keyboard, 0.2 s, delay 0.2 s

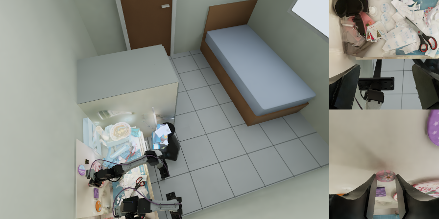R -534 1259 147, -94 25 -24, -19 20 96, 31. L -204 1265 -11, -46 87 -14, -26 2 96, 87. Camera 1583, 0 85 52, 100 0 0

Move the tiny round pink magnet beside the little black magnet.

R> a5 f1 w20 x31
